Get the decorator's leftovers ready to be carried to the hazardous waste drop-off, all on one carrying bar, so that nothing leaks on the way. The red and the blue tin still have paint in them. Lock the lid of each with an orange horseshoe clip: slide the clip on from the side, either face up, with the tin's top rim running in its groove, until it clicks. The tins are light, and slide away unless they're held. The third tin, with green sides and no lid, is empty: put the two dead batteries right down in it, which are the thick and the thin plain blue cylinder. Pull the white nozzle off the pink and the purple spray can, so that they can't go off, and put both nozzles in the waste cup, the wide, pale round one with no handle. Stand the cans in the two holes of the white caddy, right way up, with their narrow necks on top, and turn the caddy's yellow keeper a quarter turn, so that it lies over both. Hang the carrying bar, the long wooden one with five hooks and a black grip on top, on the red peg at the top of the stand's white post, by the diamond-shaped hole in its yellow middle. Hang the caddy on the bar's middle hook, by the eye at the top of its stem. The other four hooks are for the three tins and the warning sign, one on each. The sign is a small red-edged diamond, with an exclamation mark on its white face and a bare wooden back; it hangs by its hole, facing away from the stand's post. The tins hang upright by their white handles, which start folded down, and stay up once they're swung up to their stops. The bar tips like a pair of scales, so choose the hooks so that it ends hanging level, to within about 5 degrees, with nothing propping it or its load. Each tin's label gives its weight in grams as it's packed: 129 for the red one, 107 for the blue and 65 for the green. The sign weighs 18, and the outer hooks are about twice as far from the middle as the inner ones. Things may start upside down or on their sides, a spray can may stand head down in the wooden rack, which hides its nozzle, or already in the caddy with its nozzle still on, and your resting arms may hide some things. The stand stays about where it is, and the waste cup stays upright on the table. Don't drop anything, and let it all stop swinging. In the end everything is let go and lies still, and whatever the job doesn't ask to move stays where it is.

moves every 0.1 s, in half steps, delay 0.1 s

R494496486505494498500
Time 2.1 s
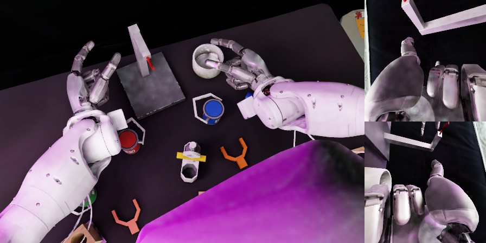C571 R520659355402503518483449416094e619612293 L459652350559486579433547558094e428617231

R487492471511488496500
R474484445523472494500
R462478419533460492500
R457474405538454492500e508500497
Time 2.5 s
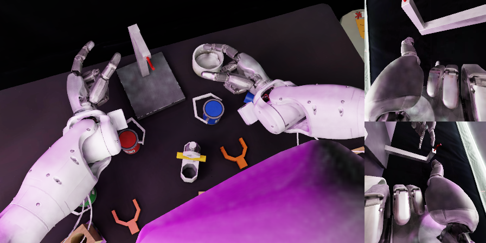C571 R515657345400505503495462408094e619610294 L459652350559486579433547558094e428617231

R453472397542452492500e505500498
R454476395541452489500
R451472396541450489500
R453476397543450490500
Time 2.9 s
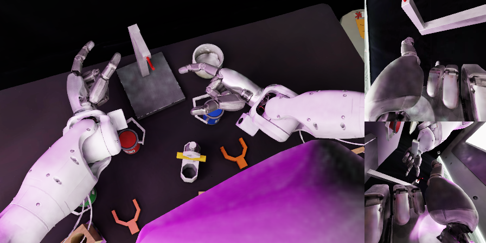C571 R506652321406517470529491405094e619608295 L459652350559486579433547558094e428617231

R454480395546450489500e479482516
R459492393549450486489e474482516
R463502393552450485489
R466510392554448484484
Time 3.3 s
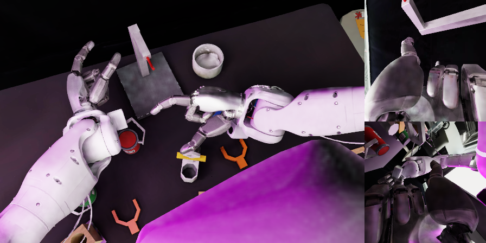C571 R498651298426542447564518425086e613602299 L459652350559486579433547558094e428617231

R469518391557448483488
R471522392560448483485
R471522390560448483489
R471522390559448484485
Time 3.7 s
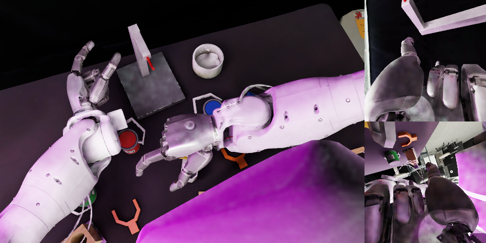C571 R492656275455574450589533468062e598592305 L459652350559486579433547558094e428617231

R471522390559446484489
R471530405554452484487
R470536421549456486491
R467558448544462488495
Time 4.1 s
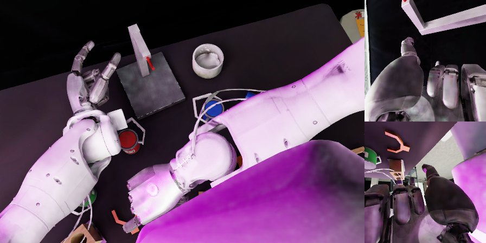C571 R486662255480595474595525517040e575582305 L459652350559486579433547558094e428617231

R464576473540470491500
R466586497532476494500e434554472
R465592512528480494500e452572474
R478566509518488495500
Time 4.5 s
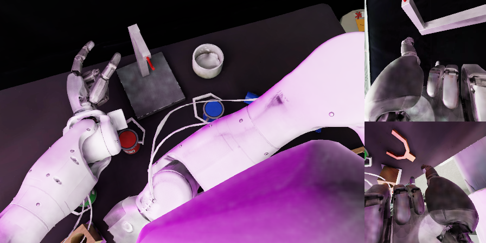C571 R478679252489599499590510542036e556586299 L459652350559486579433547558094e428617231

R487538503510492498500
R492518503504496500500e500526496
R499504497e508518502
hold
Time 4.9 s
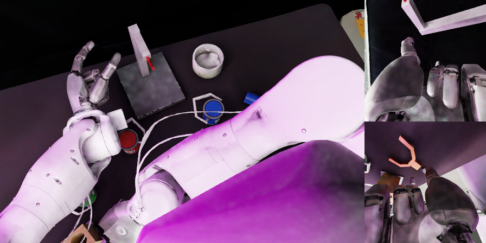C571 R475686253491599506588506547036e552593296 L459652350559486579433547558094e428617231

hold
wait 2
R498514504
R497528505503500499500
R497532501503500499492
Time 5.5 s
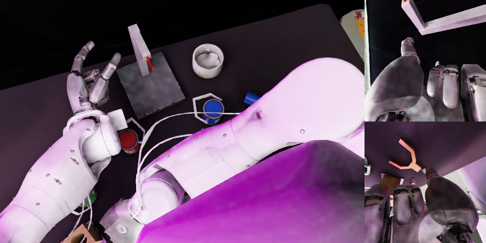C571 R475688254491599506588505547036e552595296 L459652350559486579433547558094e428617231

R495532502500502500492e517554497
R497520501e522552500
R503510499
R503504499500500500482
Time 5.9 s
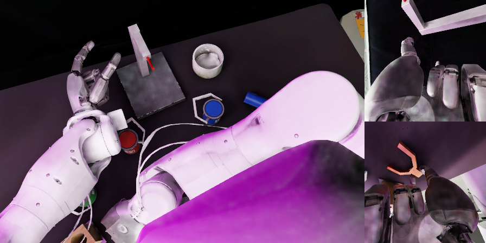C571 R475694254491599507588505546027e554603295 L459652350559486579433547558094e428617231

R500500500500500500482
R500500500500500500494
R500500500500500500494
R500500500500500500494
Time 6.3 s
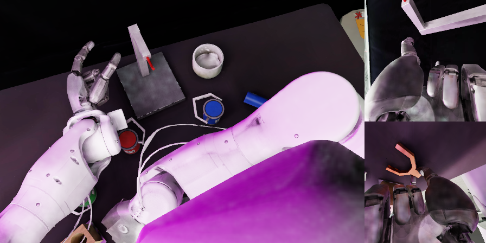C571 R475694254491599507588505546017e554603295 L459652350559486579433547558094e427617231

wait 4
R500484500 L502504496497506505500
R500468500 L501510494497510510500
R497468519500506500490 L500520487496522522500
R497470534500512500490e533508514 L503530481490532533500
R495472569502524501490e545514518 L501538476488540543495e487474496
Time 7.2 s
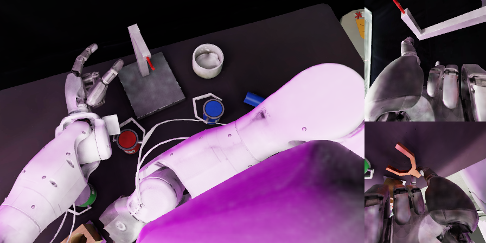C571 R474688256491599507590505544017e557601297 L459656347570497571436541565094e426614231

R496476598500536500490 L502546472487550549495e490472502
R494476606500538500490 L502548470484550550500
R493476606500538500490 L505546471483550552500
R495482573500526500490 L505546471485552553495
